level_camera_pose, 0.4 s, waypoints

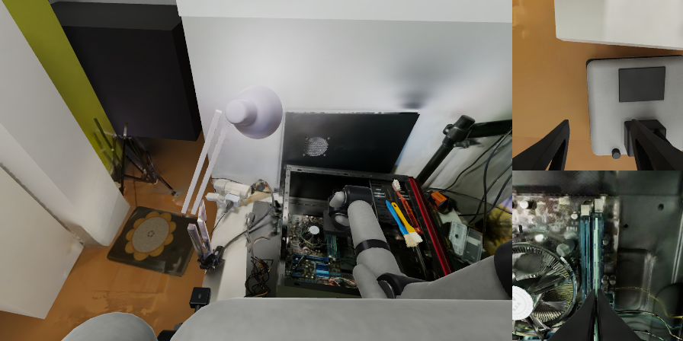R 253 731 426, 4 98 20, 99 -1 -13, 2. L -133 742 134, 3 97 26, 100 -2 -5, 50. Base. Camera 803, 0 72 69, 100 0 0
R563683356504598520599499487002 L467685283503597526600498495050 B500500500

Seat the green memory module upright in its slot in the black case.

R563683357503598521599500486000 L466685283502597526600499496050
